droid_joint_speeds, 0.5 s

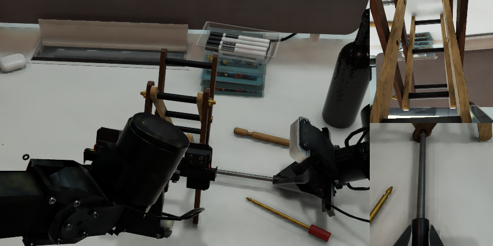R joints -4 135 99 -45 -55 -86, 473 -181 24, 11 81 -57, 99 -10 6, 16. L joints -50 99 66 -2 -38 159, 393 15 176, 88 -10 -47, 11 99 0, 80. Camera -28 -56 625, 72 7 -69, 10 -100 0

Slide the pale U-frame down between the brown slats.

[0.00, 0.00, 0.00, 0.00, 0.00, 0.01, 1.00, 0.01, 0.00, -0.01, 0.01, 0.01, 0.01, 0.56]
